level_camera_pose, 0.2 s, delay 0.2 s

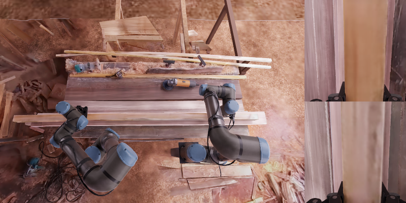R 485 1221 261, 0 100 0, 1 0 -100, 48. L -505 1217 252, 0 100 1, 2 1 -100, 47. Camera 1357, 2 95 30, 100 -2 0
R621805315500600500501500400048 L374804313500600501502501400047

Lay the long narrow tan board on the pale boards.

R622806315501600500501500400008 L374806312500600500502500400007
